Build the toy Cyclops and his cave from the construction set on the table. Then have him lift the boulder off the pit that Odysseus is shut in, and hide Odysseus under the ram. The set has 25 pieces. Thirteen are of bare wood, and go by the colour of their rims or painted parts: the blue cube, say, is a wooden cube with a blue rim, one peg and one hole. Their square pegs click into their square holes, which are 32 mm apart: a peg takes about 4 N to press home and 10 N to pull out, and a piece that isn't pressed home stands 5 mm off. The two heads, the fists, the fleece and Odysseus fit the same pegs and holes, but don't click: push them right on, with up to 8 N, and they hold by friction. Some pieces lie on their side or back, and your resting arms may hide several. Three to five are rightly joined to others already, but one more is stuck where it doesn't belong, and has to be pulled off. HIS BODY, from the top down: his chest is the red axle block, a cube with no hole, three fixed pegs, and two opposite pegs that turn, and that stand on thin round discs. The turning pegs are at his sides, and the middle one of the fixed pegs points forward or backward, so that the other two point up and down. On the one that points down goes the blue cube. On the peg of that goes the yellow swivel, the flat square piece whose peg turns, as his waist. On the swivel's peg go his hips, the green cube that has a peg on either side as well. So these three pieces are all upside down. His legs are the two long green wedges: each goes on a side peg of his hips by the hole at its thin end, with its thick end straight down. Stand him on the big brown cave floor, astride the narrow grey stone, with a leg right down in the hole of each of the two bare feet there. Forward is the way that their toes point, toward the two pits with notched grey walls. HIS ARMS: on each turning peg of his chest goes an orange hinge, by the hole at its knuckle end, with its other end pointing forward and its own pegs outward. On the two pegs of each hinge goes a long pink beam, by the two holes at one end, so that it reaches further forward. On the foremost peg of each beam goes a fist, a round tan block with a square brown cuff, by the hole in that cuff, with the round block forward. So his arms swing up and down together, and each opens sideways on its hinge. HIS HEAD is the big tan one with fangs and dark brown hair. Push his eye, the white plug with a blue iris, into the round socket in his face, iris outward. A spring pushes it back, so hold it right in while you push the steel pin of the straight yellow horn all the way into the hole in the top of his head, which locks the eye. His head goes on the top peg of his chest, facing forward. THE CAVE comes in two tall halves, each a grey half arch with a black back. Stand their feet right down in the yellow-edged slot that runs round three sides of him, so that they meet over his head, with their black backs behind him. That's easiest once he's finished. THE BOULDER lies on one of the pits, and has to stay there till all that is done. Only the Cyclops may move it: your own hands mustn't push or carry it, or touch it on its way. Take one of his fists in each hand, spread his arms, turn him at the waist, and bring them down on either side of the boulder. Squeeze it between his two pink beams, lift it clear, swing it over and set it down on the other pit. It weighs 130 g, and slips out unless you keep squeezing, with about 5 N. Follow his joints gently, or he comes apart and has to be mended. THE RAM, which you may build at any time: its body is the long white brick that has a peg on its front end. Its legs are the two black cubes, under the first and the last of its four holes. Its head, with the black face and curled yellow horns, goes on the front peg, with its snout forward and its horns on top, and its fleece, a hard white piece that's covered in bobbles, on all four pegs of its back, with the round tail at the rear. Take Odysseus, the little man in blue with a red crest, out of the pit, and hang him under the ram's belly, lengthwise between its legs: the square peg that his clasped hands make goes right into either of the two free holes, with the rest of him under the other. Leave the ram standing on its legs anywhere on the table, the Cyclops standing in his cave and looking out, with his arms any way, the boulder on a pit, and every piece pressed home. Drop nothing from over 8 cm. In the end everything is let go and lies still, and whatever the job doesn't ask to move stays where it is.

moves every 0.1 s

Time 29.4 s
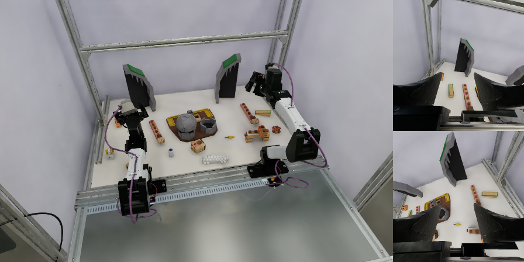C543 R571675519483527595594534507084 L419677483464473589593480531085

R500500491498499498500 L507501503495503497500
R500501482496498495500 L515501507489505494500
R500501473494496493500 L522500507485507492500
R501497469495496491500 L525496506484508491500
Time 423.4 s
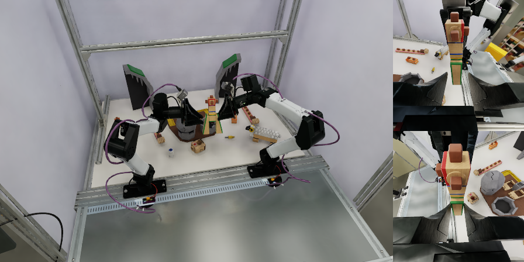C543 R524684469406531487496530595031 L509684469600496504503469405054

L520500505500500500500
L518496507
L516492508
L514490508503499499500
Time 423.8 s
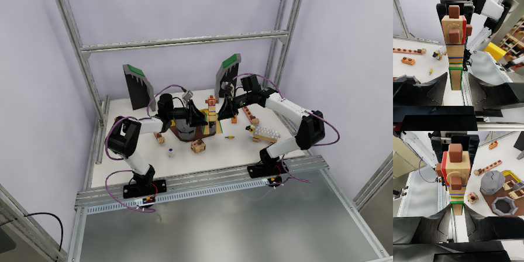C543 R524684469406531487496530595031 L514685469600497503502469405054

L510492508
L509494507
L509494507
L511493506
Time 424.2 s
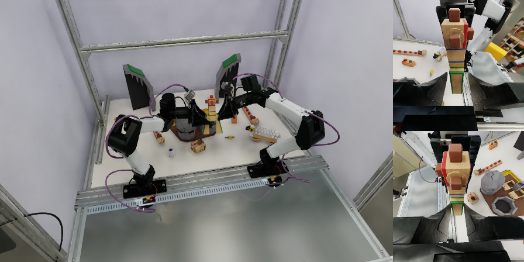C543 R524684469406531487496530595031 L517685470600497503502470405054

L512493506
L509494506
L505495505
L503494505
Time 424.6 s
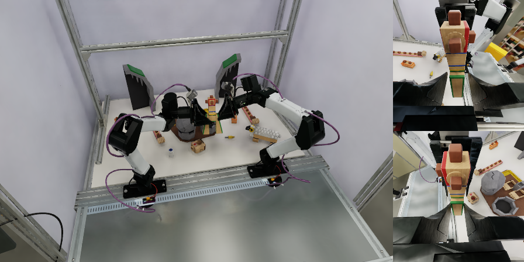C543 R524684469406530487496530595031 L519685470600497503502470405054

L502494505
L502494504
L502494504
L502494504
L502494504
L502494504
L502496504
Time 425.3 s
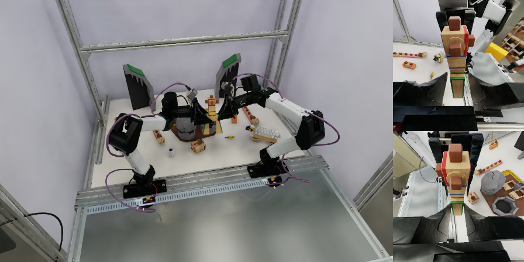C543 R524684469406530487496530595031 L519683471600496504502471404054

L501499503
L501502501
hold
hold
hold
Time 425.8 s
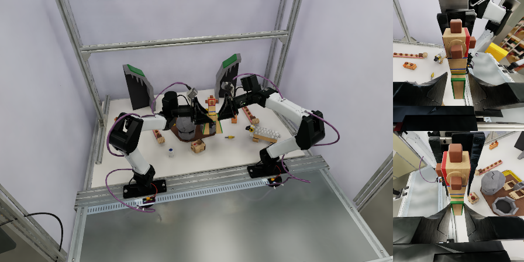C543 R524684469406530487496530595031 L519683471600496504502471404054

L500501500500500500460
L500501500500500500460
L500500500500500500460
L500500501500499500470
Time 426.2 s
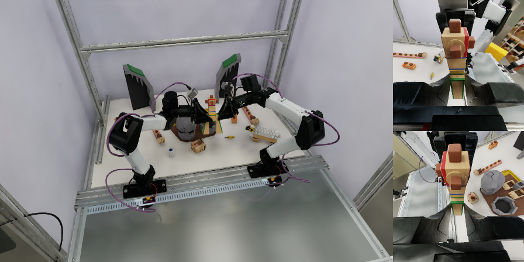C543 R524684469406531487497530595031 L519683471600496503502471404031

L500500501500500500470
L500500501500499500470
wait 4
R500500500500500501516
R500499500500500501516
R500500500500500500515
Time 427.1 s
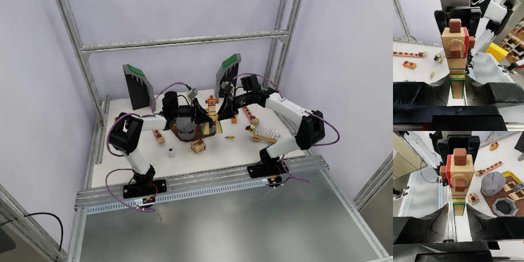C543 R523683469405529486495530595045 L519684472600497504503470405031

R501502501
R502504502 L500498499
R502504502 L500498499
R502505502 L500498499
R502505502 L499498499
R502505502 L499498499
R502505502500502498500 L499498499
R502505502 L500498499
R502505502 L499498499
R502505502 L499498499
R502505502 L500498499
R501505502 L500498499
R502505502 L499498499
R501504502 L499498499
R501505502 L500498499
R502504502 L499498499
R502505502 L500498499
R513501506 L499498499
R524499509499502498500 L499498499
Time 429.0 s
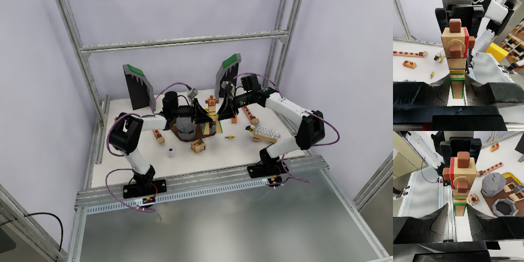C543 R524682469405529486495529595046 L519684472600497505503470405031

R522498507 L499498499
R524498505 L499498499
R522502500498498498500 L499498499
R523502501498498498500 L499498499
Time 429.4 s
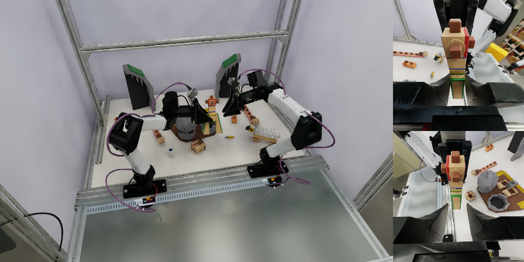C543 R530680472405529488497528596046 L519684472600497505503470405031

R518503500 L500498499
R514503497497497499500
R512503496497496500500 L500498500
R513501498497498500500
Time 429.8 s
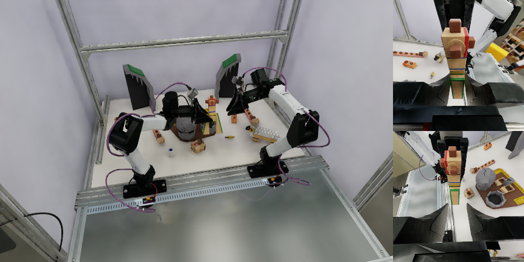C543 R535679474405530489498528596046 L519684472600497505503470405031

R512501498497498500500
R511501496497498500500 L500498500
R510500497497498500500
R511500498497498501500
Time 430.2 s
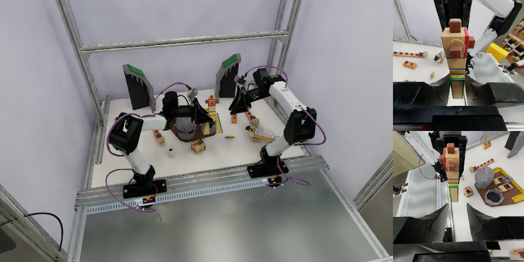C543 R538679475406531489498527596046 L519684472600497505503470405031

R508500497497498501500
R506501495497498501500
R503501493497499501500
R502500495497499501500
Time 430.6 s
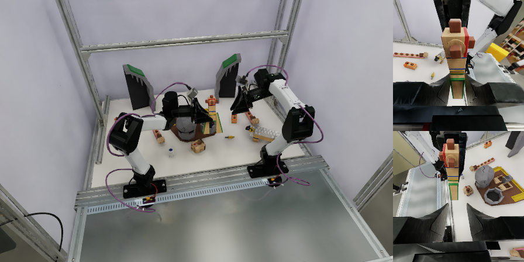C543 R540679475406532488497527596046 L519683472600496505503471404031

R501500496497500501500
R501500496497500502500
R501500497497500502500
R501500497497500501500
R501500497497500501500
R501500497497500501500
R501500497497500501500
R501500497497500501500
R501500497497500501500
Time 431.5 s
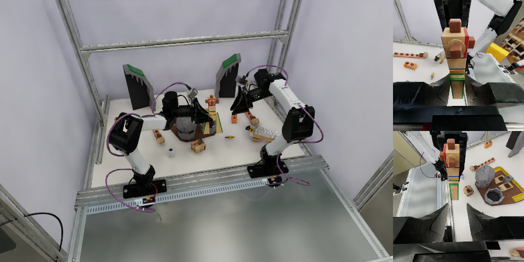C543 R540679475406531487496528596046 L519683472600496505503471404031

R501500497497500501500
R501500498
hold
hold
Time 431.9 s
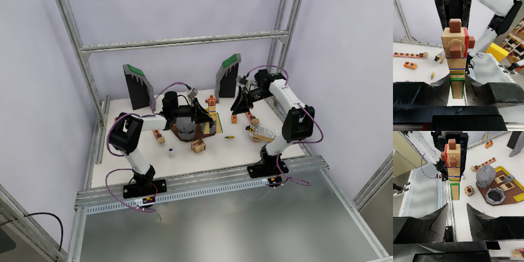C543 R540679474406531487496529596046 L519683472600496505503471404031

hold
L498499515502498500490
L496498530503496501490
L495497543505495501490
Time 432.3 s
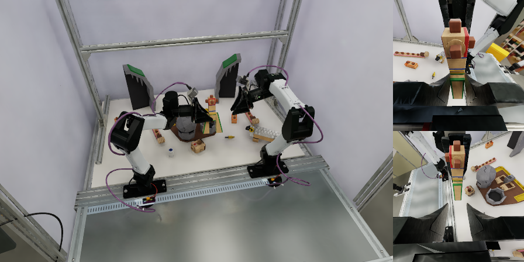C543 R540679474406530487496529595046 L519684475600497506505471405031

L495493539506495501490
L493493537507496501490
L492494536508497501490
L490496544507496502490
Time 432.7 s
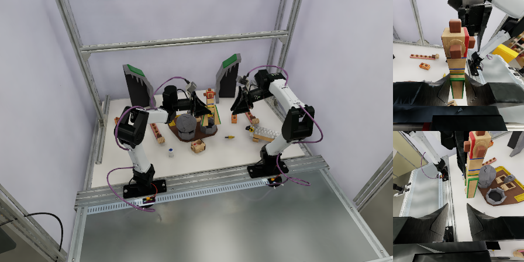C543 R540679474406530487496530595046 L517683488599497512511476404031

L491498536506496502490
L490498534506496502490
L489499534506497502490
L486499542506496502490
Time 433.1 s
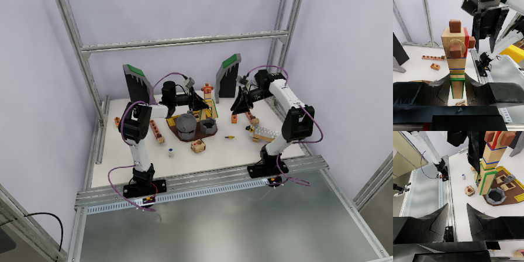C543 R540679474406530487496530595046 L514683499598498517517481403031

L488501535505497502490
L486502533505497502490
L485502533505497503490
L482501540506497503490
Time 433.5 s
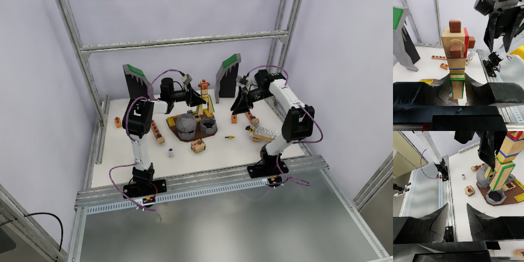C543 R540679474406530487496530595046 L510684510597498522522486403031

L484501533505497502490
L482506531504497503490
L482509530504497503490
L479508537505497503490
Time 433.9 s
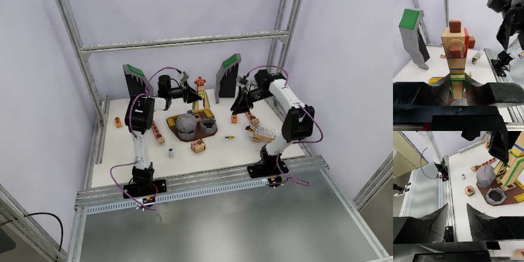C543 R540679474406530487496530595046 L505686521596499527527490404031

L482506530504497502490
L481512527504497502490
L481516525504498502490
L480518529505498503490
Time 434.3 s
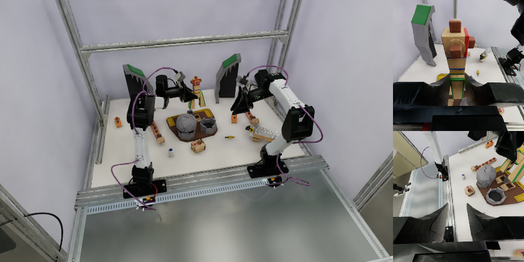C543 R540679474406530487496530595046 L500691529595501531531492405031

L479521530506498502490
L481520524507498502490
L485517517507499502490
L489512513507500501490
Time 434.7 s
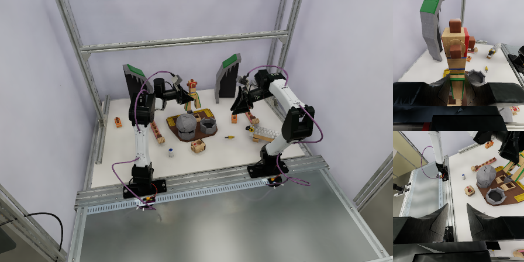C543 R540679474406530487496530595046 L494700536594502535535493407031

L492509509507501501490
L493508507506501501490
L494507505505501501490
L494506504504501501490
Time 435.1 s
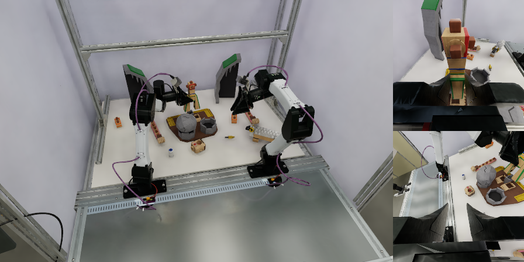C543 R540679474406530487496530595046 L493703538593502536536496407031

L494507503503501500490
L494509503
L494510503
L495509501
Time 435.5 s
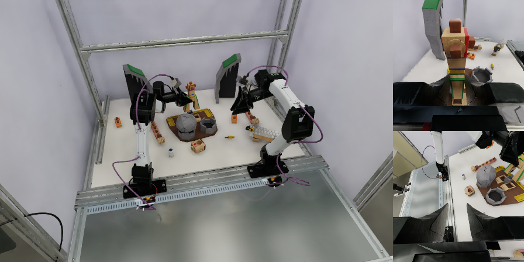C543 R540679474406530487496530595046 L492705539593501536536498407031

L496506500
L496504499
L496504499
L496505499
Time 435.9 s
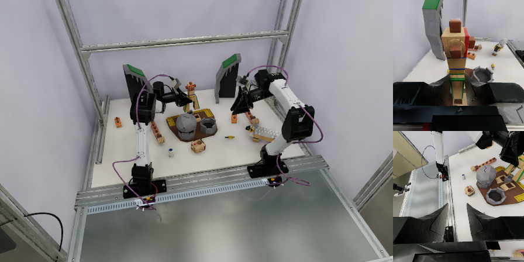C543 R540679474406530487496530595046 L492705540593500536536499407031

L496505499
L496505499
L496505499
L497505499
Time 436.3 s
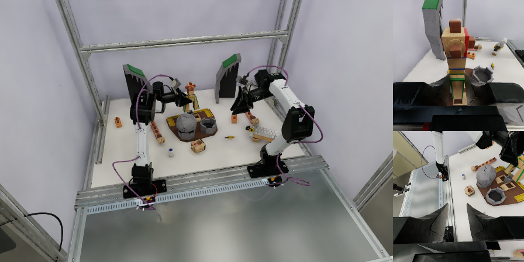C543 R540679474406530487496530595046 L492705539594500535535499406031

L498504499
L499503499
hold
hold
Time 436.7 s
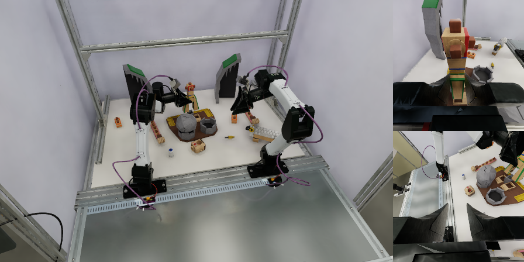C543 R540679474406530487496530595046 L491706539594500535535499406031

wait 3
L500504500
L500507500
L500509500500501501490
L500510500
L500506500
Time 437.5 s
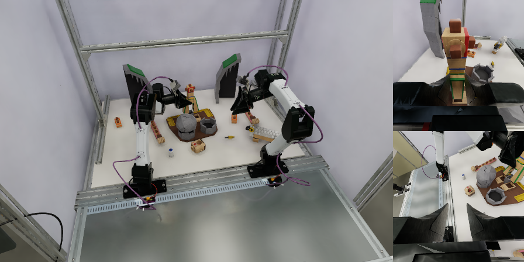C543 R540679474406530487496530595046 L491709539594501534534498406031

L500503500
hold
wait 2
L500505500
L500510500
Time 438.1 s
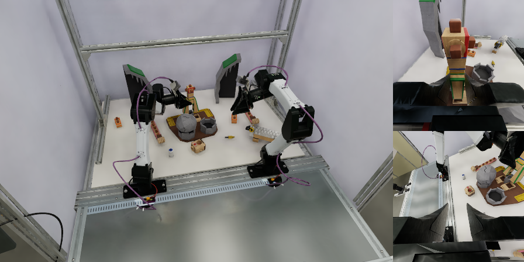C543 R540679474406530487496530595046 L491710539594501534534499406031

L500515500
L500519500
L500512500
L500509500
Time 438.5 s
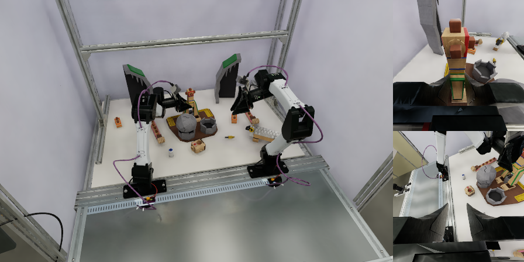C543 R540679474406530487496530595046 L491715539594502534534497406031

L500506500
L500506500
L500506500
L500507500
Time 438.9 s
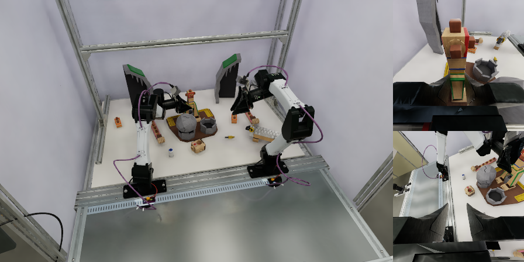C543 R540679474406530487496530595046 L491717539594502534534498406031

L500506501
L500507501
L500508500
L500505500
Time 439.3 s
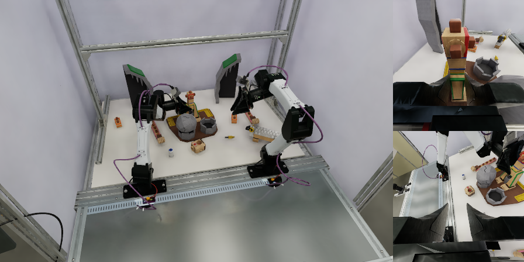C543 R540679474406530487496530595046 L491720539594502534534498406031

hold
hold
hold
hold
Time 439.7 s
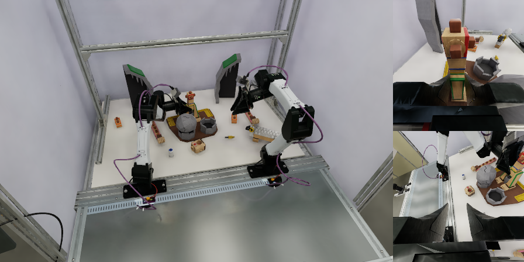C543 R540679474406530487496530595046 L491720539594501534534499406031

hold
L501500500
L501501500501501499490
hold
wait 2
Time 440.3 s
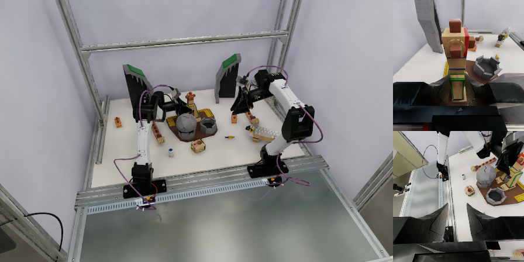C543 R540679474406530487496530595046 L491721539594501533533501406031

hold
hold
hold
hold
